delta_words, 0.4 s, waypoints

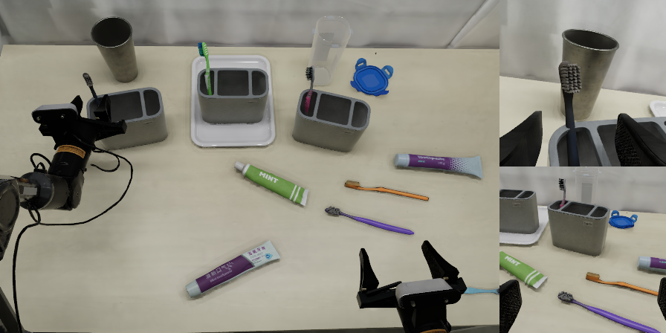R 273 690 171, -11 29 95, 99 -4 12, 99. L -281 743 484, 5 22 97, 99 -14 -2, 50. Camera 879, 4 90 42, 100 -5 0

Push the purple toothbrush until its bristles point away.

R right 12 up 1 away 11 tipnear 13 ccw 2 tipright 14 close 50 L left 14 up 31 near 74 tipnear 9 ccw 1 tipleft 2 open 1
